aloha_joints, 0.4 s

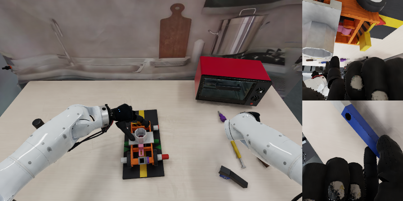R joints -51 -45 25 -65 -53 44 34, 520 -441 22, 0 2 -100, -61 79 1, 10, tips 3 -145 188, 7 -163 182, -4 -127 90, 6 -125 86, 10 -127 69. L joints 57 -57 -44 -76 54 -38 -5, 465 55 115, -33 -37 -87, 76 -65 -1, 59, tips -47 121 192, -38 192 188, -11 134 94, -1 132 79, 10 126 67. Camera 93 -15 699, 68 1 -73, 0 -100 -2
[0.994, -0.987, -0.767, -1.329, 0.936, -0.655, -0.080, 0.65, -0.047, 0.121, 0.192, -0.038, 0.192, 0.188, -0.011, 0.134, 0.094, -0.001, 0.132, 0.079, 0.010, 0.126, 0.067, -0.882, -0.794, 0.442, -1.139, -0.929, 0.767, 0.589, 0.11, 0.003, -0.145, 0.188, 0.007, -0.163, 0.182, -0.004, -0.127, 0.090, 0.006, -0.125, 0.086, 0.010, -0.127, 0.069]

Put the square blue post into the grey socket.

[0.994, -0.987, -0.766, -1.329, 0.936, -0.655, -0.080, 0.67, -0.046, 0.121, 0.192, -0.037, 0.191, 0.188, -0.011, 0.134, 0.094, -0.001, 0.132, 0.079, 0.010, 0.126, 0.067, -1.023, -0.622, 0.538, -1.482, -0.804, 0.796, 0.476, 0.00, 0.003, -0.145, 0.188, 0.007, -0.163, 0.182, -0.004, -0.127, 0.090, 0.006, -0.125, 0.086, 0.010, -0.127, 0.069]
